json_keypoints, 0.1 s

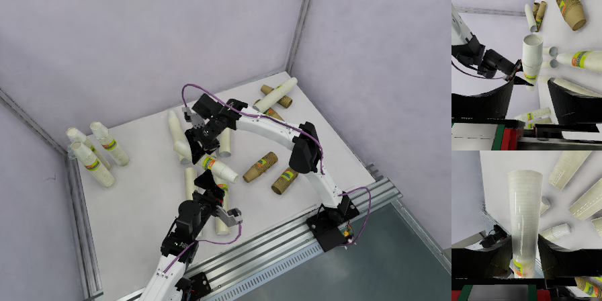R 369 74 169, 10 62 -78, 33 -76 -56, 50. L 249 76 207, 57 -79 -22, -24 10 -97, 80. Camera -98 181 1002, 47 -22 -86, -43 -90 0
{"right": {"points": [356.6, -0.3, 262.9, 357.4, 100.4, 188.8, 380.3, 47.3, 149.8]}, "left": {"points": [179.9, 170.8, 233.4, 236.7, 81.0, 158.4, 260.6, 71.2, 255.2]}}

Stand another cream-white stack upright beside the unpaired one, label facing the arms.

{"right": {"points": [353.8, 4.6, 258.0, 355.9, 98.4, 179.0, 372.3, 59.1, 149.6]}, "left": {"points": [179.0, 170.3, 231.6, 235.6, 81.9, 154.9, 259.6, 70.2, 251.2]}}
